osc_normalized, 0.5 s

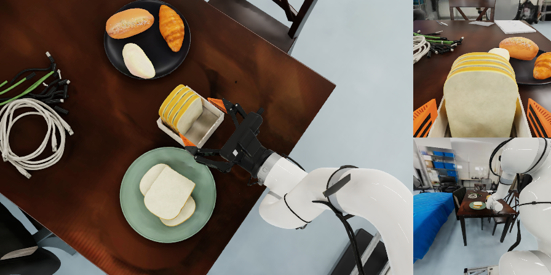R 822 -51 87, 98 -4 -18, -3 -100 4, 119. Camera 558 249 1429, 15 -20 -97, -81 -58 0

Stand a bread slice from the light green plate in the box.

[0.043, 0.124, 0.362, -0.430, 0.218, 0.173, -0.69]
